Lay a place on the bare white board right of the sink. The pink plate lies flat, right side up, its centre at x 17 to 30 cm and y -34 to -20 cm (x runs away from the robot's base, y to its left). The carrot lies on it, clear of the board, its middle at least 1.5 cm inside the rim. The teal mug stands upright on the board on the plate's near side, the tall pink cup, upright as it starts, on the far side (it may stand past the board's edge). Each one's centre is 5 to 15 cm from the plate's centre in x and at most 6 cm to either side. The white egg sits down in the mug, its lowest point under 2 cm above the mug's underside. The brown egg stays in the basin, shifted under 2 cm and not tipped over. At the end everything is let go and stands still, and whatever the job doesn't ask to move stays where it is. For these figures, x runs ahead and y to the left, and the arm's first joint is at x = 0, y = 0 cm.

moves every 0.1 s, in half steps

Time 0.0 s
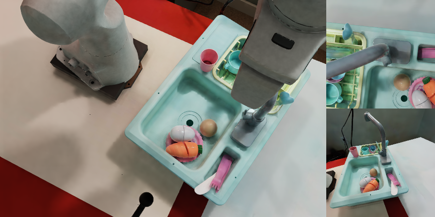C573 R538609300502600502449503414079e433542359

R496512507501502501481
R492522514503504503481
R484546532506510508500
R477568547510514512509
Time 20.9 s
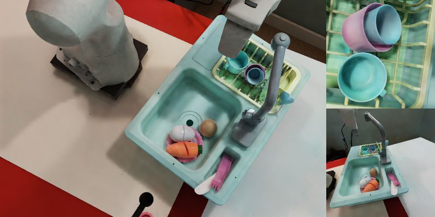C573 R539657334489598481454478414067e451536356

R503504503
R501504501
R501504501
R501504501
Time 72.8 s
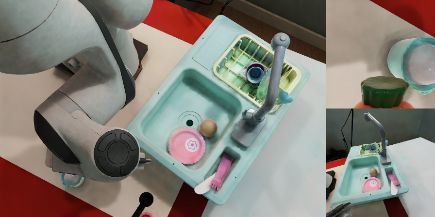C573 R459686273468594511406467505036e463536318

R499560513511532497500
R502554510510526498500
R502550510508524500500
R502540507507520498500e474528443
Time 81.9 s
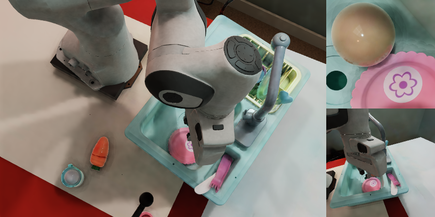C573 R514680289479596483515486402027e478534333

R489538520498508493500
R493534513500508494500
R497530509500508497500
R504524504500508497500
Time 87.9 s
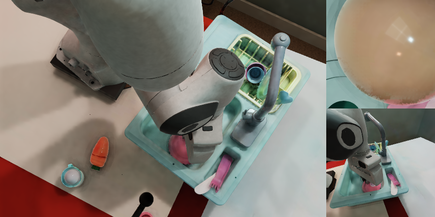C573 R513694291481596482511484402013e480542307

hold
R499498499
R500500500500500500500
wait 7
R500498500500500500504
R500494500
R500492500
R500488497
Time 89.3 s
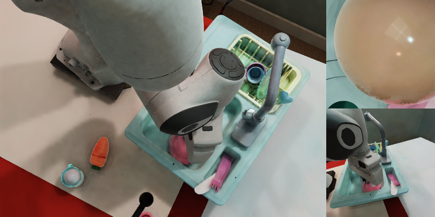C573 R513694291481596482511484402013e480542307

R500486497
R500482497
R500478497
R498472496
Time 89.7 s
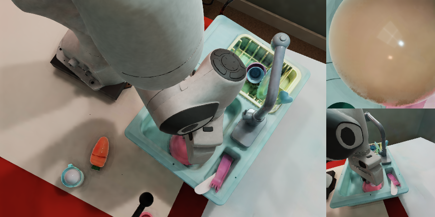C573 R513694291480596483510485402012e480541307

R497468497
R497464497
R498462496
R498460496
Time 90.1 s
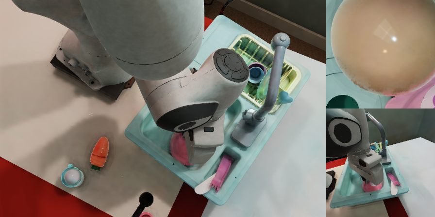C573 R513692291479596484509486401011e480540310

R500458494497496497504
R500458494497496497500
R501456493497496494500
R501458493497496494500
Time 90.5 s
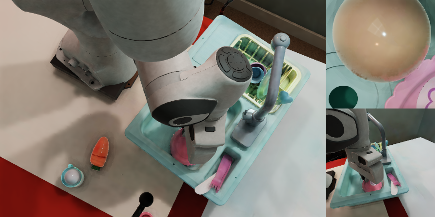C573 R513689291478596485509487401009e480538316

R501458493497496494504
R501458493496496496500
R501458496496496496500
R501458496494494495500
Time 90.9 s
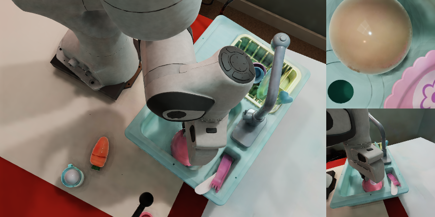C573 R513686290478597486508488401008e480536321

R500456497494494495500
R500454497493494496500
R499452499493494496504
R497448497493494496500
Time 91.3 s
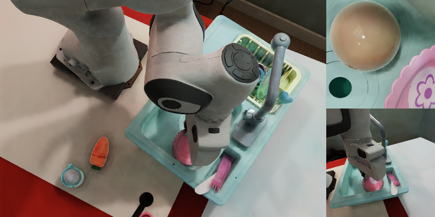C573 R514683290478597487508488401006e479535329

R497446497493498496500
R497442497491500497500
R500440497493504499500
R504440498493506499500
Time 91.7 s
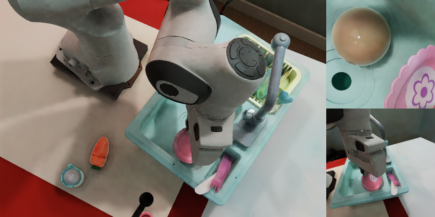C573 R514677289478597487504488401003e477534340

R507438498494510497500
R511438500497514497500
R516430498497522497500
R520422497500530497500
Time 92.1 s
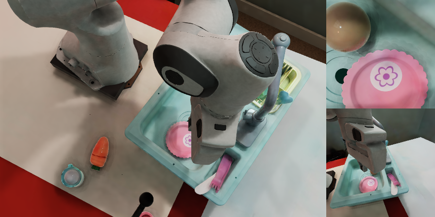C573 R515670289475596490494488401000e473533347

R500500500500500500500
R500500500500500500500
R495512506
R502506504
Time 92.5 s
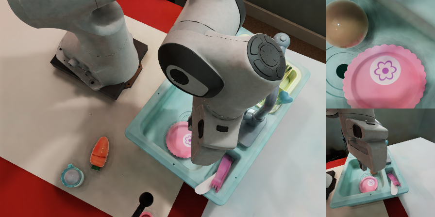C573 R515670289472596492493489401000e472533347

R506498500
R506494497497500494500
R506494497497500494500
R506494497497500494500
R510506498497500494527
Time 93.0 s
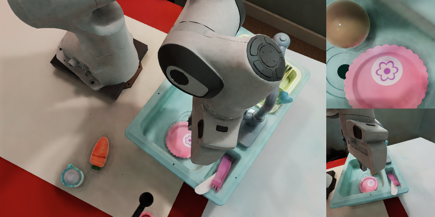C573 R515670289472596492493489401005e473533346

R511520500498500496527
R510542507501498496518
R508564515504494496500
R497574530505492491500
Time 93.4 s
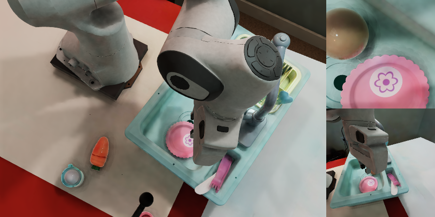C573 R516674289475596490495488401028e475533342

R486574541505494489500
R484556537505496489500
R487546532503498491500
R492538520501498493500
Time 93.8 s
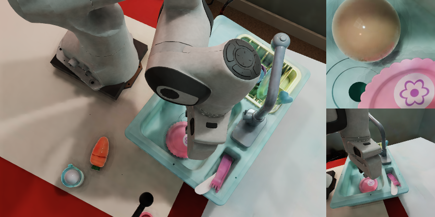C573 R514682293479597491496490401028e479534333

R498534514
R499532513
R504528507
R507524504
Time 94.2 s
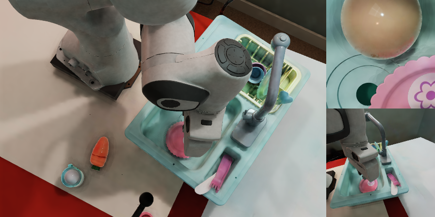C573 R513686295480597490497489401028e480536325

R508522500
R507522498
R504522498
R504524498
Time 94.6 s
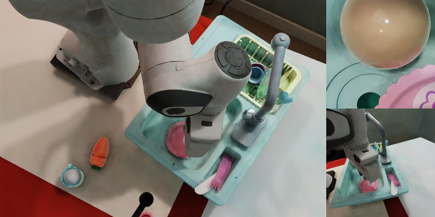C573 R514689295481598490497489401028e481537319

R501522499
R501522499
R503518500
R504516498
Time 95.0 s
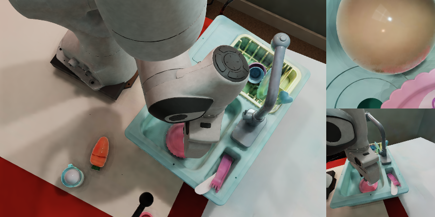C573 R514691295481598490496490401028e481539315

R504514498
R503512497
R501510499
R501510499
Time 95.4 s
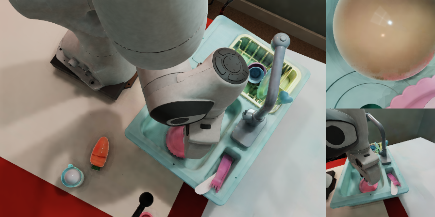C573 R514692295481598491496490401028e482539312

R501508499
R501506499
R501504499
R501504499
